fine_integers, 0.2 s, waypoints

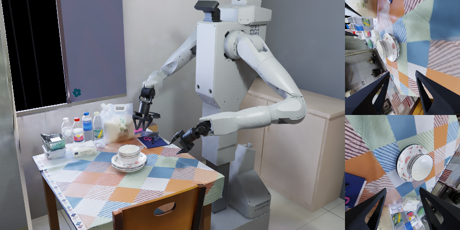R 530 -69 186, 34 19 -92, 83 40 39, 76. L 468 192 152, 46 -58 -67, -42 52 -74, 59. Base. Camera 1305 1521 911, -50 -80 -34, -85 53 0
53035,-6912,18563,15325,24631,5148,7553,46777,19208,15231,-8849,24997,-11053,5932,0,0,0

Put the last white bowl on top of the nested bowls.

51977,-7629,19106,15136,24466,5313,8480,46779,19207,15218,-8849,24998,-11050,5986,-1,-1,0
